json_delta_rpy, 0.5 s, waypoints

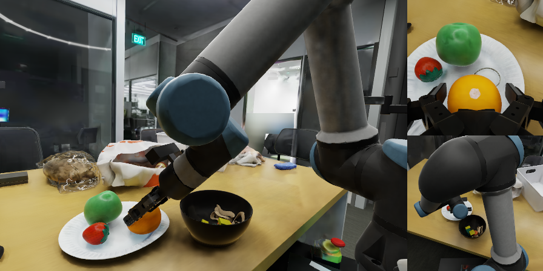R 473 225 43, 66 24 -71, 34 -94 0, 85. Camera 89 485 281, 62 -77 -11, -77 -63 6

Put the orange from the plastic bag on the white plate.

{"arm": {"position": {"x": -54.2, "y": -19.3, "z": 76.0}, "rotation": {"roll": 0.1, "pitch": -0.2, "yaw": 0.0}}}
